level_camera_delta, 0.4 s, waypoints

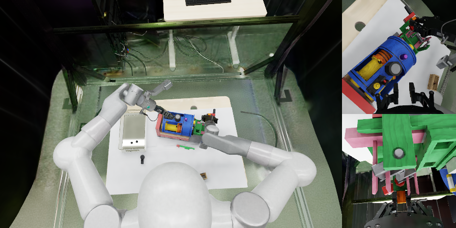R 194 1058 493, 13 70 70, -98 -2 21, 15. L -22 969 459, 63 78 -1, 55 -45 -70, 21. Camera 1229, -2 90 43, 100 2 0

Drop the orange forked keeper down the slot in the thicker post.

R499500499499500499515 L500500500500500500499
